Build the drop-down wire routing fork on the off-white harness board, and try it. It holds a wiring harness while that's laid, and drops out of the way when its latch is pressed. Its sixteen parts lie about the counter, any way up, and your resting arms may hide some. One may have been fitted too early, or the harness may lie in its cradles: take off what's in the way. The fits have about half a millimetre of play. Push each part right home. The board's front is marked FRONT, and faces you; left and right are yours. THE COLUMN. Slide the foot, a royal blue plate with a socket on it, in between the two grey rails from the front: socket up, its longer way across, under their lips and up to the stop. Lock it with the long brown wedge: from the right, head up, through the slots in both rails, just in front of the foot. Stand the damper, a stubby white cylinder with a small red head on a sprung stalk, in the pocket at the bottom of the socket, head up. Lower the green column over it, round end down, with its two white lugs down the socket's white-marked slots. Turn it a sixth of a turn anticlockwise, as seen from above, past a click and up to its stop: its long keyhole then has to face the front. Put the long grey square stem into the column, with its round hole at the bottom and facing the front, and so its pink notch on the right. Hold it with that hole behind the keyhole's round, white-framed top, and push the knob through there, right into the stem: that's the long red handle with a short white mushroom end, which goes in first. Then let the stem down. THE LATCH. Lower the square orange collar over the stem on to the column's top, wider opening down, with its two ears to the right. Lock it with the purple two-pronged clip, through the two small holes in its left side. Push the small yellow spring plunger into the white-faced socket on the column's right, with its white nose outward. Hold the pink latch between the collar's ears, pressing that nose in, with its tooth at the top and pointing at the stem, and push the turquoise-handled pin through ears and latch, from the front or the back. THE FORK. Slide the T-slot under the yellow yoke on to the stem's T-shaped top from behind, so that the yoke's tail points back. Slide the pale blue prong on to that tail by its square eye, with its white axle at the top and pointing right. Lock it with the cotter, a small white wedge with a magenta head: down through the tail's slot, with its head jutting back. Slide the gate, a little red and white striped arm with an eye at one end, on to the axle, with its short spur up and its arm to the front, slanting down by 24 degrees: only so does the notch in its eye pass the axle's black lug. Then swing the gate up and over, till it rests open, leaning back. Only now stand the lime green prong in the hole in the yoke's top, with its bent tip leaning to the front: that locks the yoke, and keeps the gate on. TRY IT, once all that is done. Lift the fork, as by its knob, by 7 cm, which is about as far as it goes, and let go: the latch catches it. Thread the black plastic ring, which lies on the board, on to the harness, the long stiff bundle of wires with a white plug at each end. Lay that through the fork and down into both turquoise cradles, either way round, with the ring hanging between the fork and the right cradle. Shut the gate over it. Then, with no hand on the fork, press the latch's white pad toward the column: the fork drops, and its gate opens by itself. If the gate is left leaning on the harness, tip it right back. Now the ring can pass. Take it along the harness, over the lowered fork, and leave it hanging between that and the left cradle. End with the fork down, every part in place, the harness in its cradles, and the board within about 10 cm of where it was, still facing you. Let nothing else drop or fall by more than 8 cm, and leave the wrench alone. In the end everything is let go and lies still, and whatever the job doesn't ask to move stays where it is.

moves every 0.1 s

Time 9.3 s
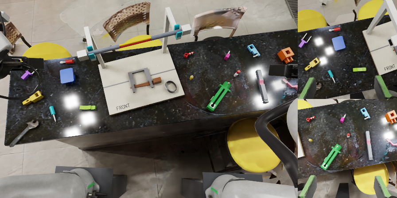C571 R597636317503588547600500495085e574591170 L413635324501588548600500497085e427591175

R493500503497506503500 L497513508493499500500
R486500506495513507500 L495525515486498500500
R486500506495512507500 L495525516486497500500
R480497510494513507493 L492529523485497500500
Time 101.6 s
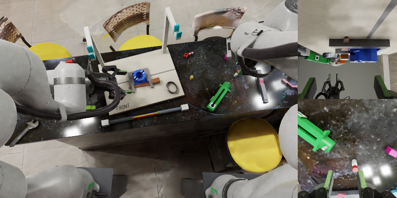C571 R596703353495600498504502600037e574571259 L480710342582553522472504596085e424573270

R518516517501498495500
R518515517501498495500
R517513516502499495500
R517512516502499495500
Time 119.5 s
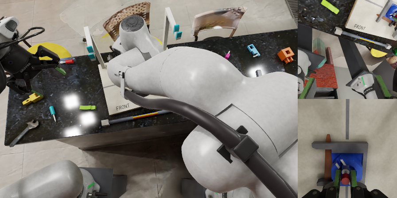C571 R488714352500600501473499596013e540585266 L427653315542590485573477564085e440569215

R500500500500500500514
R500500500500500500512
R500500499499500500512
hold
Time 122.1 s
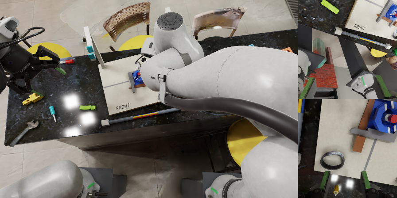C571 R519703345504600502452500588047e559572255 L427653315542590485573477564085e440569215

R547499481504491500506
R549498480504490500506
R550498479504490500500
R536497483504492500500
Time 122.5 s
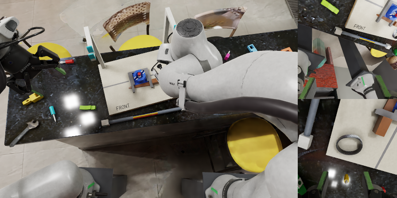C571 R533704342505600503445500583053e566569252 L427653315542590485573477564085e440569215

R535497482504492501500
R536498482504491501500
R542499481504490500500
R533498484503492501500
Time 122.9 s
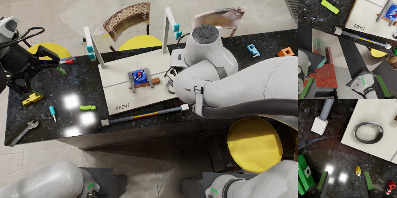C571 R544705339507600504438501579053e572568248 L427653315542590485573477564085e440569215

R533498483503492501500
R535498482504491501500
R541499481504489500500
R531499483504492501500
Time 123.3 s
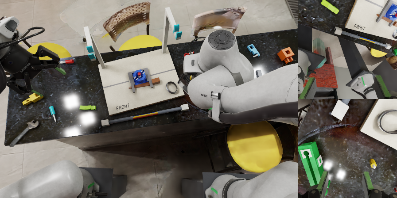C571 R556706335508600505433502574053e578567245 L427653315542590485573477564085e440569215

R530499483504492502500
R531500483504490501500
R534501482504490501500
R528501484503491501500
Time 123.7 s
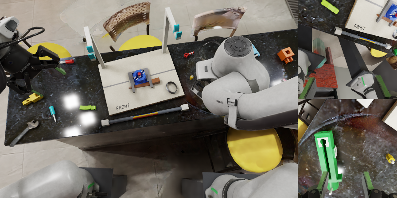C571 R567707332510599507427502568053e582566242 L427653315542590485573477564085e440569215

R521505486503493502500
R514508490503494502500
R510511492503494502500
R509512493503495502500
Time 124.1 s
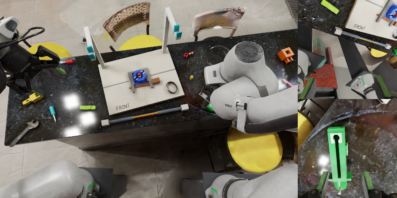C571 R573709330508599508424501565053e585566240 L427653315542590485573477564085e440569215

R508512495503496501500
R507511496503496501500
R507510496503497500500
R506510497503497500500
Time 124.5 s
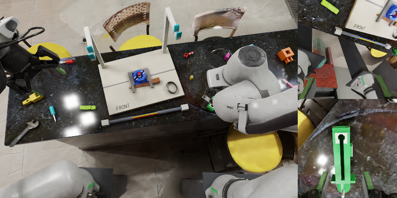C571 R575711329508599509422501563053e584566242 L427653315542590485573477564085e440569215

R506509497502497500500
R505508497502497501500
R503506497502497501500
R501504497502498501500
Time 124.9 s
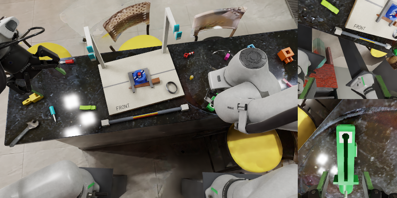C571 R577713329509599508421502562053e583567243 L427653315542590485573477564085e440569215

R499503497503499501500
R499502498503499501500
R499502498503499501500
R499502497
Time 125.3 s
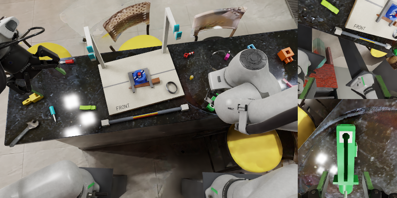C571 R577713329509599510421501561053e583567243 L427653315542590485573477564085e440569215

R499502497
R498501497
R498500499
R498499500
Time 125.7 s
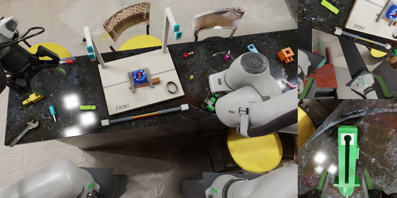C571 R578714328508599511420500560053e584567243 L427653315542590485573477564085e440569215

R498498500
R498498500
R498498500
R498498500
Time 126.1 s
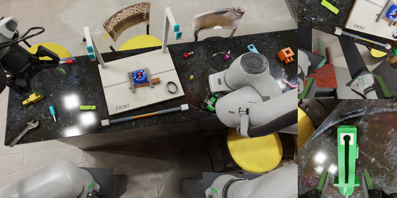C571 R577714329508599511421500561053e584567243 L427653315542590485573477564085e440569215

R498498500
hold
hold
hold
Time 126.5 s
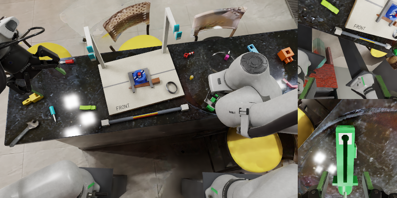C571 R577713329508599512421499561053e584567243 L427653315542590485573477564085e440569215

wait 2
R502511500
R502518501
R503522502
R504525505
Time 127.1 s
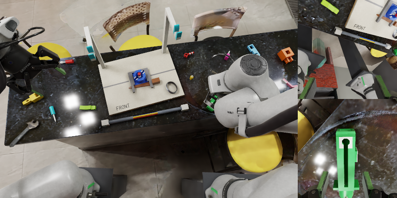C571 R577716328507599511422499562053e582567245 L427653315542590485573477564085e440569215

R505525506
R506523507
R506520507
R505518507
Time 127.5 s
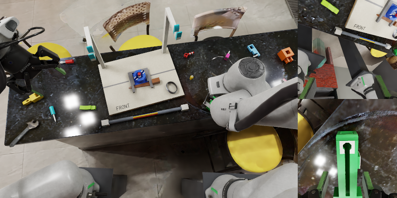C571 R577721328507599511422499562053e578568251 L427653315542590485573477564085e440569215

R503517508
R503516508
R504516508
R505513508
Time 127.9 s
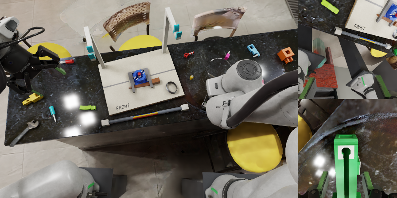C571 R577724328506599511422499562053e574569254 L427653315542590485573477564085e440569215

R506510508
R506507509
R505506509
R505506509
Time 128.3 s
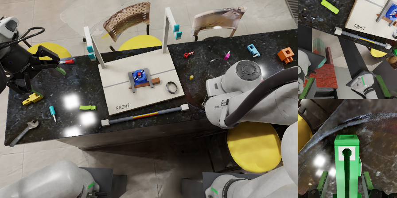C571 R577725328507599511422499562053e573570255 L427653315542590485573477564085e440569215

R505506508
R505506507
R503505505
R502503503
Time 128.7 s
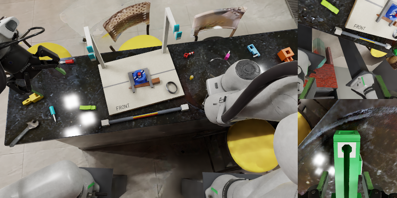C571 R578726330508599511421499561053e572571258 L427653315542590485573477564085e440569215

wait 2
R499498499
R499498499
R499498499
R499498499
R499498499
R499498499
R499498499
R499498499
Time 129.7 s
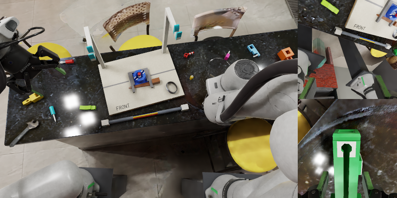C571 R578727330508599511421500561053e571571259 L427653315542590485573477564085e440569215

R499498499499500501460
R499498498499500501460
R499499498499500500460
R499500497499500500460
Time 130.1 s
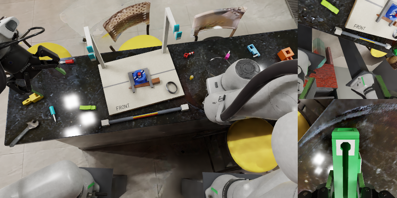C571 R578726331508599512421499561033e572571258 L427653315542590485573477564085e440569215

R499500497499500500467
R499500497499500500467
R499500497499500500467
R499500497
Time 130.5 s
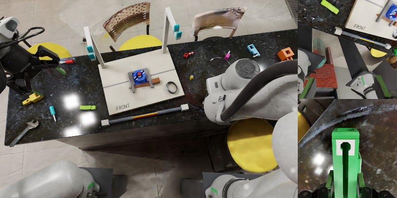C571 R578726330508599511421499561033e572571258 L427653315542590485573477564085e440569215

R499500498
R500500498
hold
hold
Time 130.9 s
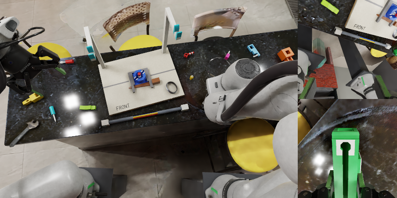C571 R578726330508599511421500561033e572571258 L427653315542590485573477564085e440569215

hold
hold
hold
hold
R499486500 L504497501504506496500
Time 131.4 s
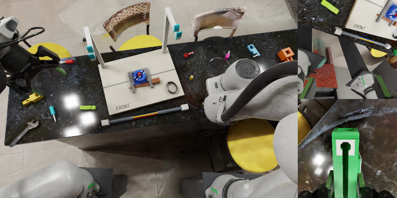C571 R578726330508599510420500560033e573570257 L427653315542590485574476563085e440569215

R498471500 L508494503508512493500
R496470502 L507494503508512493500
R488462505501504504490 L509490504508512493495
R481458506501508507490 L511487505509513492495
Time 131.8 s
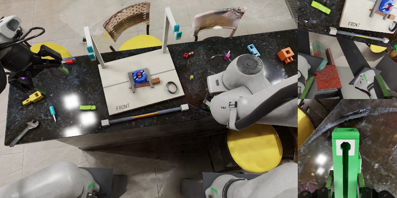C571 R577719329508599509421501562033e579568249 L430652316545588487578468554081e439569214

R477456507501509508490 L514484506510514492500
R471455509501512509490 L517481507510516491492
R467456511501514510490 L520478507510516491492
R466460511500514510490 L520478506510516491494
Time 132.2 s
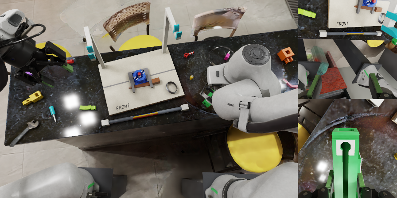C571 R570707329501600508429495571033e587566239 L436648319550586489582458539071e437569213

R462462511500515511490 L521476506509516490491
R459464511500516511490 L522475506509517490491
R460466511500515510490 L521476505508516490493
R460466511500516510490 L522475506508517490493
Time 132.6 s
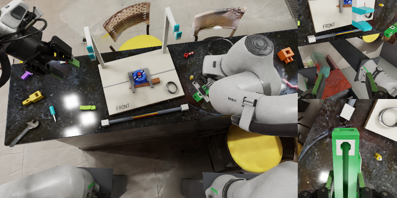C571 R560698330492599508441489580033e592566233 L443642322554583491583449523061e435569213

R459464510500516511490 L523474506509517490493
R462466509501515511490 L522475506508516491494
R461465508501516511490 L523474506508517490492
R460463507501516511490 L524473507508517490492
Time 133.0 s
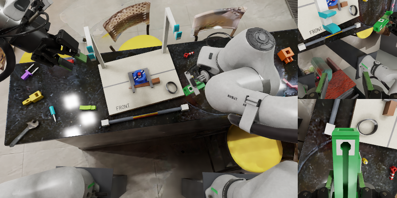C571 R550690331484598510456484588033e595567228 L451636325559580491581441506050e433568214

R461465506501516511490 L522474507508517490494
R460463505501516511490 L522474507508517491500
R460462503501516511490 L522473507508517490500
R461463503501515511490 L521474506508517491500
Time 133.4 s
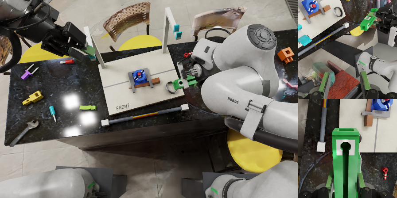C571 R539681330476596514472479594033e598568224 L459629328564576489575435488046e431567217

R460462502502515511490 L521474507508517491500
R460461501502515512490 L522474507508517491500
R460461501502515512490 L521474507508517491500
R460460501503516512490 L521475507508517490500
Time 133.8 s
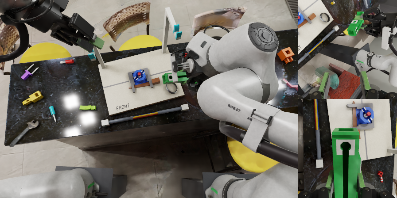C571 R529671329469593519488477596033e601569219 L467623330567573487568432472046e430567221

R460459502504516513490 L521475507509518490500
R462461503505515512490 L520477506508517491500
R464460503505515513490 L521483504507516492500
R465460503505516513490 L523489502506514492500
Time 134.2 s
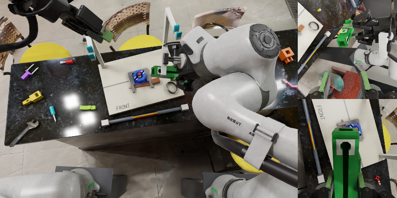C571 R519660327462589526504474596033e603570214 L474618333571569483558431457046e428566225

R467461502505515513490 L523493500506513493500
R469460502505515513490 L515495499504510495500
R470458503506515513490 L507496499503506497500
R472458503506515513490 L501496500502504498500
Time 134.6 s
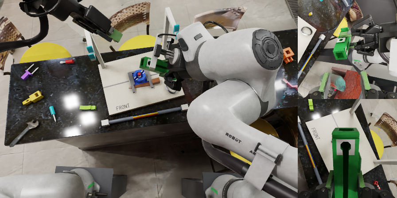C571 R510648326456583534521472594033e604572209 L479618333572567480551430451046e428566227

R473459504506515513490 L499495500501503498500
R475463505505514512490 L499495500501503499500
R478468506505513511490 L499496500501503499500
R480474506504511509490 L498496499
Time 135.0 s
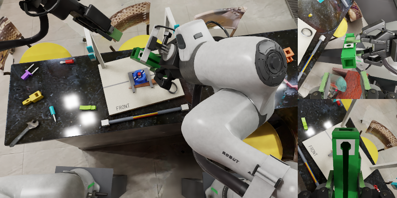C571 R504638325453577543535472589033e604573205 L479617333572566480550430449046e428566227

R485482507503508507490 L498498498
R485487509503507506490 L498498498
R484489511503506506490 L498499499
R483491512503505505490 L498500500
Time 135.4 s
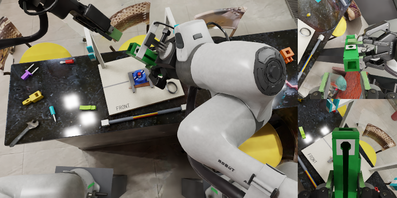C571 R502634325452574547542472586033e603573203 L479617333572566479549430448046e428565228

R483493513502505504490
R483494513502505504490
R482495515502505504490
R481494515502504504490
